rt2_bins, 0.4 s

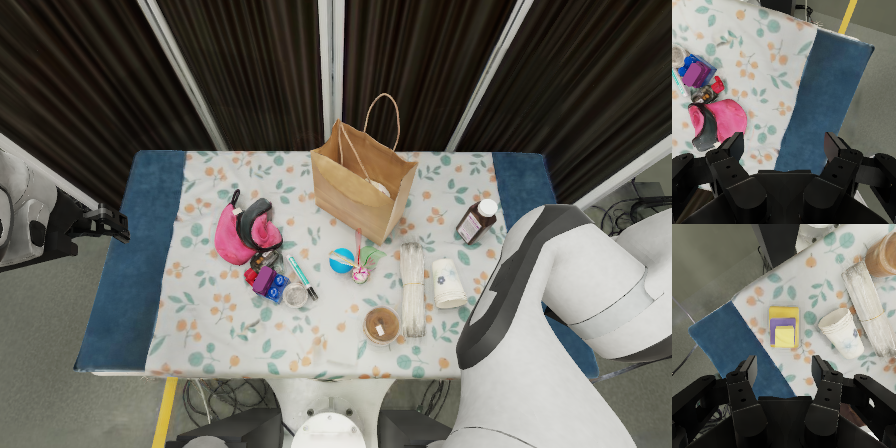R 318 -395 236, -1 0 -100, 51 86 0, 55. L 398 379 310, 0 0 -100, -27 96 0, 80. Camera 195 -40 882, 39 2 -92, 1 -100 -2

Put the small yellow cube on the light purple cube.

1 128 128 128 128 128 128 90 128 128 128 128 128 128 15
